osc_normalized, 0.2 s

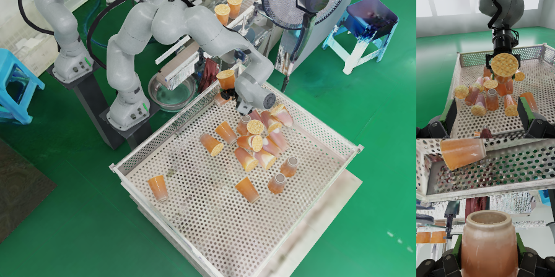R 340 -539 103, 21 76 -62, -97 26 -1, 69. L 443 -329 224, -19 -97 -16, -98 20 -2, 88. Camera -459 -1096 1399, 36 30 -88, 65 -76 0

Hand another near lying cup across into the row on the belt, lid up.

[0.086, 0.089, 0.043, 0.052, -0.020, 0.016, 0.35, -0.023, -0.056, -0.008, -0.002, -0.001, -0.006, -1.00]
